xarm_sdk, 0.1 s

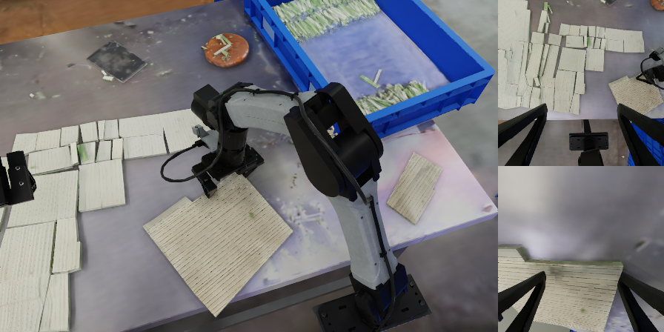R 349 -64 22, -7 16 -99, 32 -93 -17, 98. L 271 289 306, 44 -3 -90, -2 -100 2, 98. Camera -109 31 813, 52 -17 -84, -31 -95 0
right.set_servo_cartesian([349.4, -64.1, 21.8, -170.2, 0.7, 19.2])
right.set_gripper_position(850)
left.set_servo_cartesian([270.8, 288.5, 306.2, 178.8, -26.2, -0.6])
left.set_gripper_position(850)

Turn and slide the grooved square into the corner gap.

right.set_servo_cartesian([347.0, -54.3, 23.7, -168.6, 0.6, 20.8])
left.set_servo_cartesian([270.8, 288.5, 306.3, 178.8, -26.2, -0.6])
